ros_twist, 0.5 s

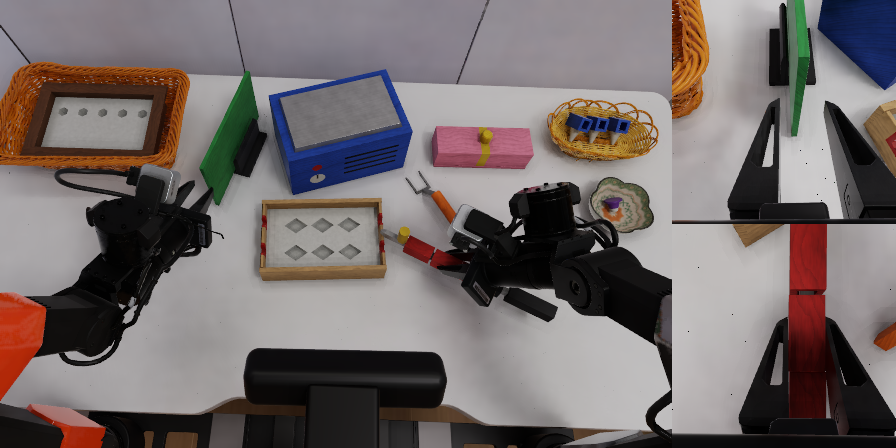R 274 -159 56, 27 59 -76, 89 -45 -3, 20. L 354 209 99, 88 -25 -41, -26 -96 1, 26. Camera 18 8 744, 41 0 -91, 4 -100 2

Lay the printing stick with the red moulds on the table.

right_twist: {linear: {x: -0.025, y: -0.079, z: -0.056}, angular: {x: -0.01, y: -0.01, z: -0.23}}
right_gripper: {position: 0.000}
left_twist: {linear: {x: 0.000, y: 0.000, z: 0.000}, angular: {x: 0.00, y: 0.00, z: 0.00}}
left_gripper: {position: 0.026}
